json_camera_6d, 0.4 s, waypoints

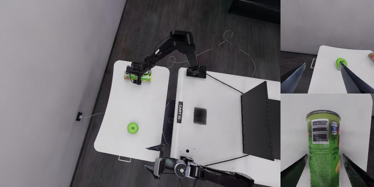R -34 -132 1019, -36 20 91, 13 -96 26, 88. L 35 343 699, -95 -11 29, 16 -98 15, 88. Camera 978, -1 -27 -96
{"right": {"position": [-0.034, -0.132, 1.019], "rotation": [-0.924, -0.209, -0.321, 0.127, -0.958, 0.257], "gripper": 0.088}, "left": {"position": [0.035, 0.343, 0.699], "rotation": [-0.264, -0.185, -0.947, 0.159, -0.976, 0.147], "gripper": 0.088}}

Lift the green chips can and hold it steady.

{"right": {"position": [-0.036, -0.134, 1.018], "rotation": [-0.922, -0.210, -0.325, 0.127, -0.958, 0.258], "gripper": 0.055}, "left": {"position": [0.035, 0.343, 0.699], "rotation": [-0.264, -0.186, -0.946, 0.159, -0.976, 0.147], "gripper": 0.088}}
